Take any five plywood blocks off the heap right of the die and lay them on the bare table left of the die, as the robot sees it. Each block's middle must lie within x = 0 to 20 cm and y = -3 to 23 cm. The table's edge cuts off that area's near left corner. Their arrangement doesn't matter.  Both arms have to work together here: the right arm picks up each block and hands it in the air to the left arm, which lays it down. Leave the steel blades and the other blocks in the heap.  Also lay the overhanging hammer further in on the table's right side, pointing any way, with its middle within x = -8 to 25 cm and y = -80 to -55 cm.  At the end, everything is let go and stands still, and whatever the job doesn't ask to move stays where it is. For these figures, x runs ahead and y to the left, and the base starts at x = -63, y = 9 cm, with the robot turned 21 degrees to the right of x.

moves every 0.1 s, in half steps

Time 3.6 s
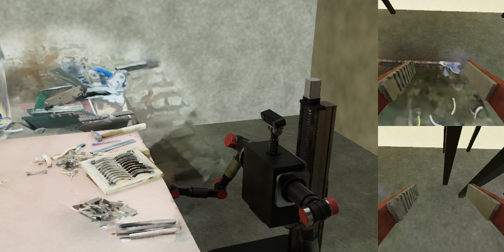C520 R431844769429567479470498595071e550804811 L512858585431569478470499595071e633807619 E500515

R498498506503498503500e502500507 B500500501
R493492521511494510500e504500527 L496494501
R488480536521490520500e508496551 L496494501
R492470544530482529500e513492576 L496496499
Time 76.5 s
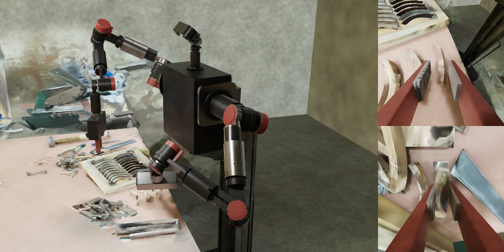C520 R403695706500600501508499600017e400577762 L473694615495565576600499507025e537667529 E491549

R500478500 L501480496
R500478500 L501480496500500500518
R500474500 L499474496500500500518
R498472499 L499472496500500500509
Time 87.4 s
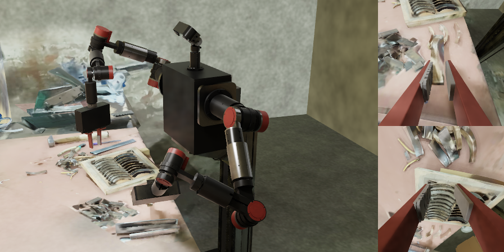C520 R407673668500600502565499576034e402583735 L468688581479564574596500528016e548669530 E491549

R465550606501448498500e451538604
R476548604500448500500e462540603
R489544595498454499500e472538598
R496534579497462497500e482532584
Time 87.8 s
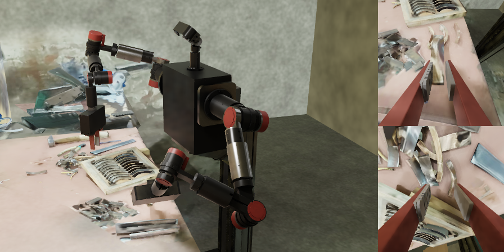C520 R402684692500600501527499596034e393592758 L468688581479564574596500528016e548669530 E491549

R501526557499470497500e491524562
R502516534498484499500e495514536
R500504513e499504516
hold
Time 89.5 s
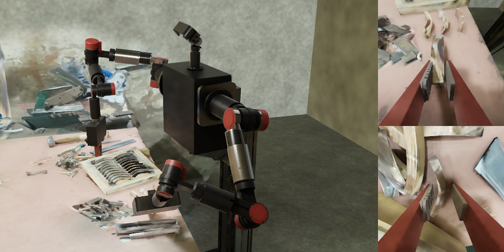C520 R403699698500600501511499599026e390602763 L469698581479564574596500527016e550672533 E491549

R500510500500500500474 L501506503498500499516
R500502500500500500474 L500500500498500499516
R500500500500500500484 L500500500500500500511
R500500500500500500491
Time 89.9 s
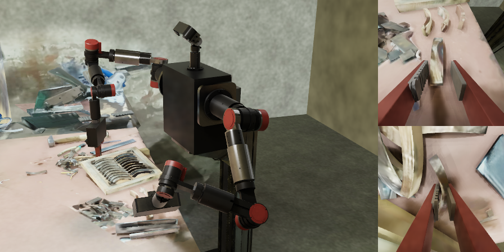C520 R403700698500600501511499599010e390602763 L469699581479565573596500527031e550672533 E491549

R500500500500500500491
R500500500500500500491
R500488500 L501492498
R500476500 L501484496
R502472501 L501482496
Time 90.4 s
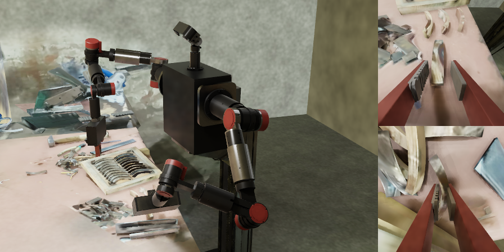C520 R403698698500600501511499599010e390601763 L469697581479565573596500528031e550672532 E491549

R500472500 L501482498
R500474500 L501484496
R500472500 L501482496
R500472500 L501482496
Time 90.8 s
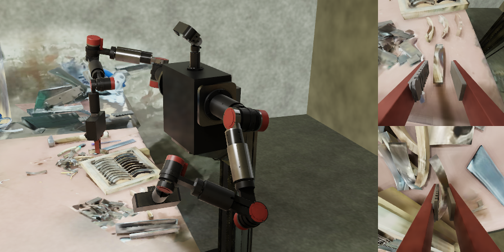C520 R403692698500600501511499599010e391598764 L469693580479565573596500528031e550670531 E491549

R500474500 L501484496
R500474500 L501482498500500500511
R500472500 L501480498500500500512
R500472500 L501482496500500500505
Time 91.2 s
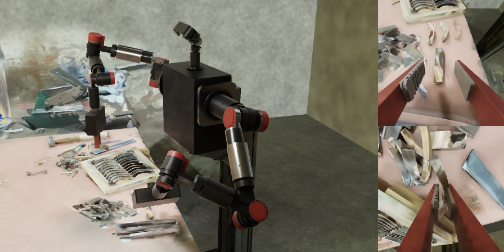C520 R403686698500600501511499599010e392595765 L469689580479565573596500528042e549668530 E491549

R500472500 L501480496
R500472500 L501480496
R500472500 L501482496
R500480500 L501486498
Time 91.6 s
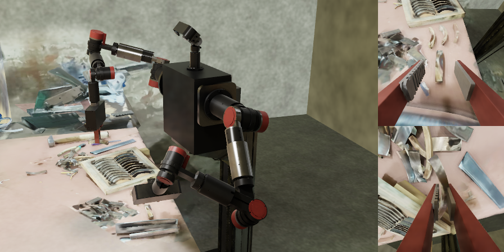C520 R404681698500600501511499599010e393592766 L469685579479565573596500528042e548667528 E491549

R500492500 L500494500
hold
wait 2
R499496491e500498492
R496492467499508502491e501496469
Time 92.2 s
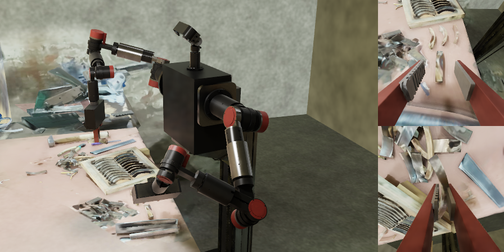C520 R403680698500600501511499599010e393592765 L469685579479565573596500528042e548666528 E491549

R492484437499518504491e503494438
R499478410499524502491e508492413
R509476390499528502491e517492392
R523476379499530502491e528494381
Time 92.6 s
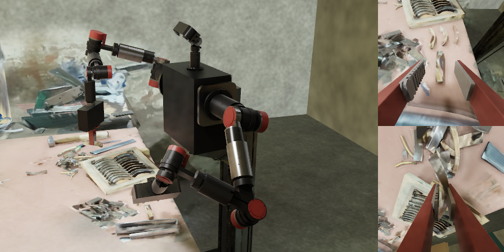C520 R403675676498600500533501594010e397590745 L469685579479565573596500528042e548666528 E491549

R537478380500530500491e538498382
R548482385501530498491e546500386
R557486398499528497491e550502400
R558488415499524497491e548504419
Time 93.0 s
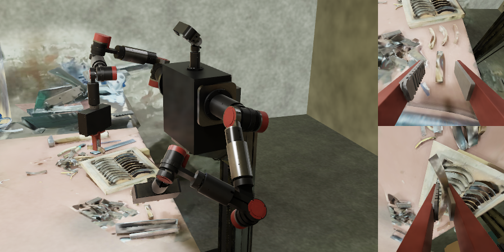C520 R413671653499600500554501584010e405590723 L469685579479565573596500528042e548666528 E491549

R548492439501518498491e540504439
R531498468501510498491e526502464
R512500489e510500488
hold
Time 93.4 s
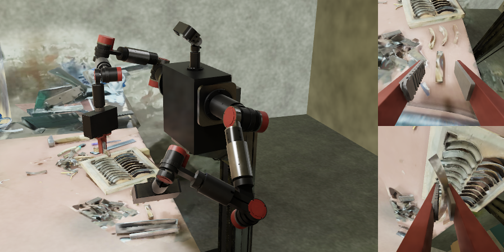C520 R419670646500600500559500581010e410590716 L469685579479565573596500528042e548667528 E491549

hold
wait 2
L492500506501498498500e491502503
L470504522501494496500e469512511
L442506547502490494500e440524523
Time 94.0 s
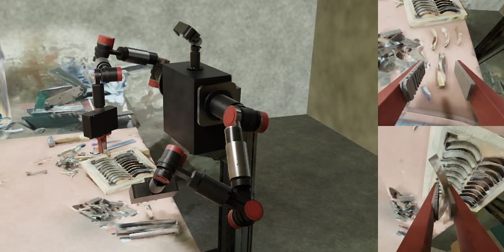C520 R419670646500600500559500581010e410590716 L465686582479565573595496531042e543668530 E491549

L417502573502488492500e412528535
L399490596502488494500e389524547
L391472615499488497500e373514557
L390452631497490501500e366500567
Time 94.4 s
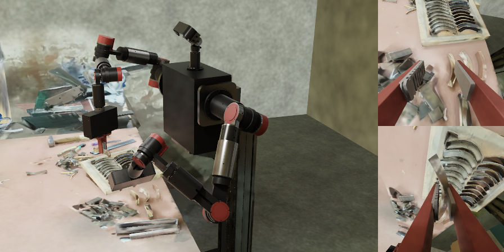C520 R419670646500600500559500581010e410590715 L447684600475566571591492540042e523673539 E491549

L400436638498492506500e371486571
L418426636499492510500e385476573
L439426621498494512500e404470564
L458438596497496510500e427468553
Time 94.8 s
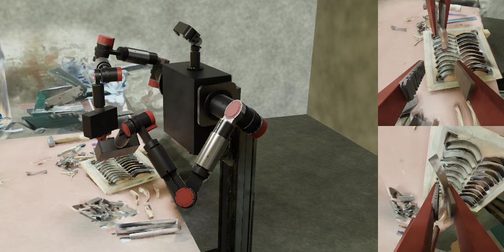C520 R419670646500600500559500581010e410590715 L429670629467565568589497546042e499669554 E491549

L477460560498498506500e456478532
L493482523e486492512
L499496502
hold
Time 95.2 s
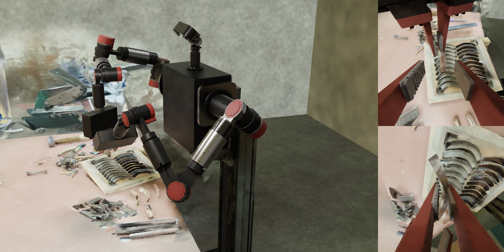C520 R419670646500600500559500581010e410590716 L425664637464565568588500547042e493666558 E491549

hold
hold
L498504506500500500488
L497506510500498500488
L498506508500496500494
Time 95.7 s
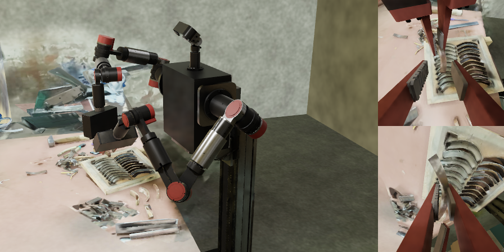C520 R419670646500600500559500581010e410590716 L425666637464565567588500548033e493667559 E491549

L498506506
L498506508502498501500
L498506508502496501500
L500504506
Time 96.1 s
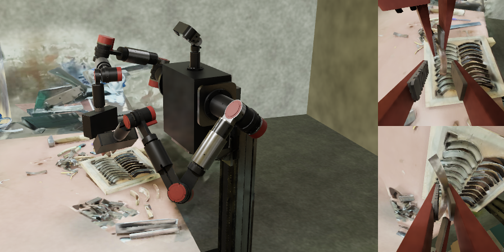C520 R419670646500600500559500581010e410590716 L424667639462565566587500550032e494668560 E491549

L500504506500498500500
L498504506
L498504506500496500500
L498504508
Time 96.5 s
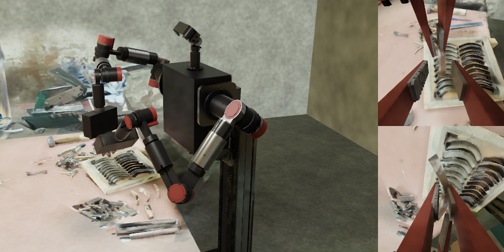C520 R419670646500600500559500581010e410590716 L424668640461565565586500552032e494669561 E491549

L498504508
L498506506500498500500
L498506506
L499502504500498500500
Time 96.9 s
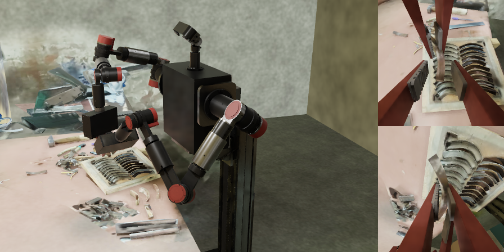C520 R419670646500600500559500581010e410590716 L424670641460565565585500553032e494670562 E491549

L499500502500498500469
L500500500500500500469
L500500500500500500479
L500498500500500500491
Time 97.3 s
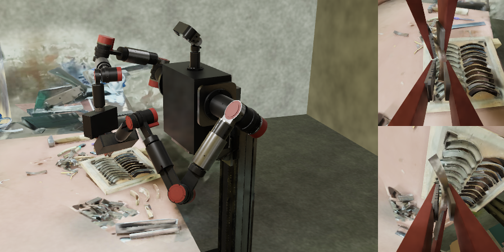C520 R419670646501600500558499581010e410590716 L424670641459565564585500553010e494670562 E491549

L500498500500500500491
L500500500500500500491
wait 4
R500498500500500500525
R500498500500500500525
R500500500500498500518
R502500501500498500506
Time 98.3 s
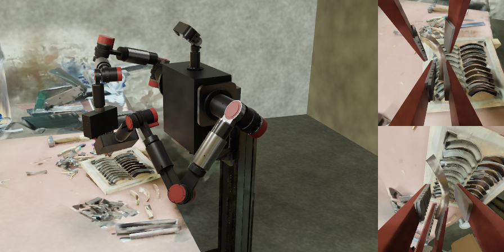C520 R419670646501600500559499580034e410590716 L424670641460565564585500553010e494670562 E491549

hold
hold
hold
R495476503500500500526
R490452505500500500526
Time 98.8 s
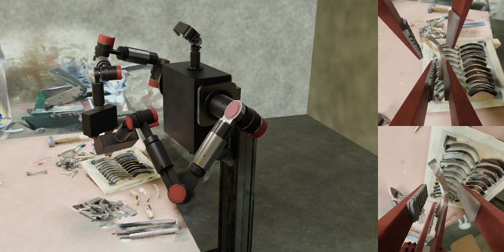C520 R418667647500600500559500581050e411589716 L424670641460565564585500553009e494670562 E491549

R492468504500500500516
R499492502
hold
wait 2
L502502492e504502499
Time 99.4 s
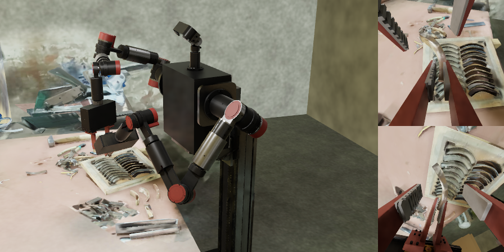C520 R418664647500600500559500581059e411588716 L424670641460565564585500553009e495671562 E491549

L511514472497502497492e513510493
L524530449496506492492e523516488
L540540426497512489492e534522483
L556546413496516486492e543526482
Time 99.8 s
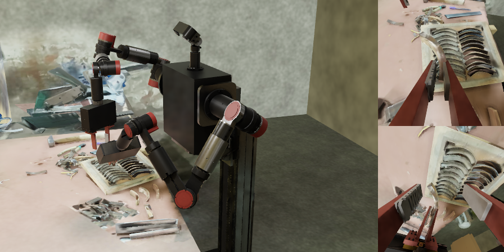C520 R418664647500600500559500581059e411588716 L429675631466568565587497548009e499674560 E491549

L575546406498520487492e550528480
L591542403501526490492e558528480
L600534401504528495492e562528482
L610528409504530499492e564526482
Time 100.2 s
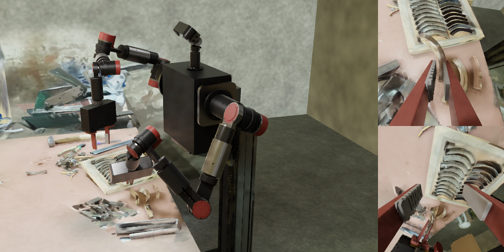C520 R418664647500600500559500581059e411588716 L451684608486569571596491528009e512680555 E491549

L613522412505530504492e562522484
L610516423506530506492e559518487
L600510435506528508492e552514489
L583506448505522510492e543510490
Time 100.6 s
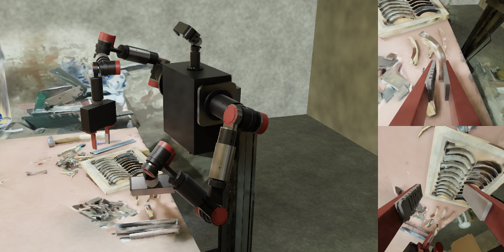C520 R418664647500600500559500581059e411588716 L474687592498566575600496505009e523684553 E491549

L562504463504516508492e533508494
L538502480503510505492e518504497
L513500492e506502500
hold
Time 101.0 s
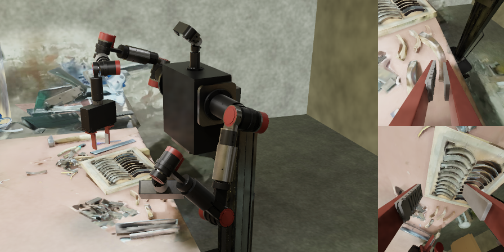C520 R418664646500600500559500581059e411588716 L480688588501564576600499499009e528685552 E491549

hold
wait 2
L502512501
L502524501
L499526502
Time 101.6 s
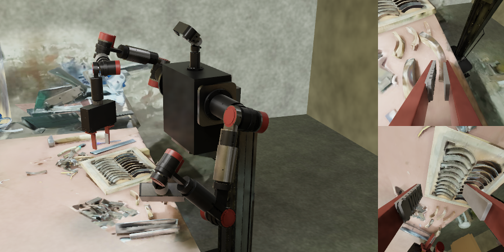C520 R418664647500600500559500581059e411588716 L481691588501565576600500499009e529686553 E491549

L499526502
L502518501
L502514501
L500516500
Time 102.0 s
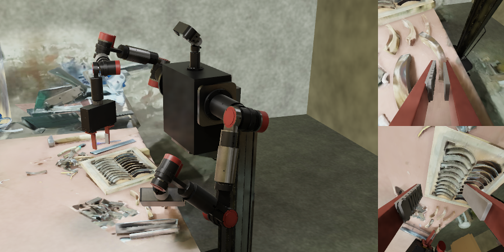C520 R418664647500600500559500581059e411588716 L481695588501565576600500499009e531687555 E491549

L498518499
L500518500
L500510500501500498516
L500502500501500498516
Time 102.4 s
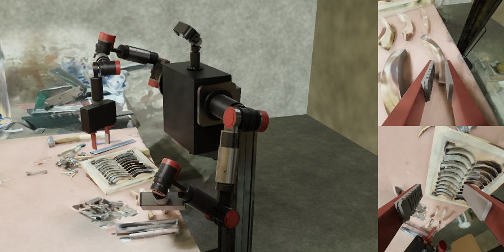C520 R418664646500600500559500581059e411588716 L481698588502565576600499498019e532688556 E491549

L500500500500500500510
hold
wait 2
L499488497
L499476496
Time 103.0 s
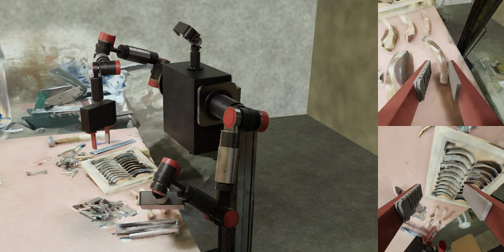C520 R418664646500600500559500581059e411588716 L481698588502564576600499499024e532688555 E491549

L500472494
L500472494
L500472494
L500474494500500500536
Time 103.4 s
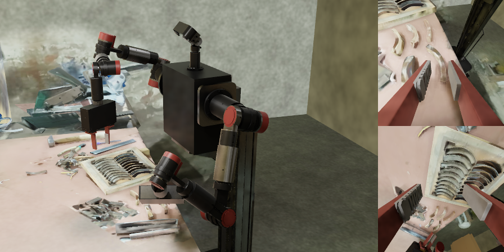C520 R418664647500600500559500581059e411588716 L481692587502564577600499499024e529686553 E491549

L499474496500500500536
L499472496500500500526
L500474494500500500514e499484477
L500474494e501482475
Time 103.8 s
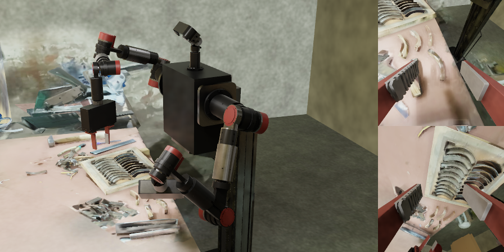C520 R418664647500600500559500581059e411588716 L481685585502564577600499499060e527683549 E491549

L500472494
L500472494
L499474496
L499486497
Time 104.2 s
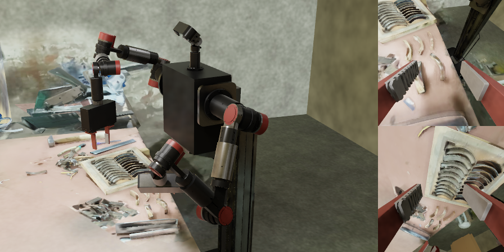C520 R418664647500600500559500581059e411588716 L481680584502564577600499499060e526680546 E491549

L500496500
hold
hold
hold
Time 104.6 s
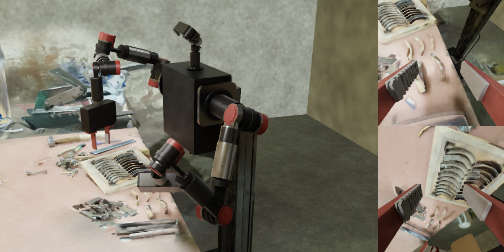C520 R418664647500600500559500581059e411588716 L480680584502564577600499499060e526679546 E491549

hold
hold
hold
hold
